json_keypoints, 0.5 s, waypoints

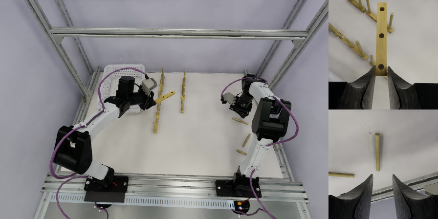R 386 -392 65, 7 1 -100, 93 -36 6, 29. L 364 101 194, 51 -72 -47, -81 -59 1, 17. Camera -181 15 928, 56 3 -83, 4 -100 -1
{"right": {"points": [378.1, -393.1, 184.8, 363.1, -383.1, 63.6, 409.0, -401.0, 66.5]}, "left": {"points": [302.1, 186.8, 250.7, 348.7, 89.8, 194.5, 378.9, 111.7, 194.1]}}

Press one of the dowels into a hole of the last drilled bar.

{"right": {"points": [380.9, -402.2, 180.4, 356.3, -392.1, 60.8, 401.9, -411.3, 60.1]}, "left": {"points": [301.9, 186.7, 250.7, 355.4, 94.6, 194.5, 371.6, 106.3, 194.3]}}
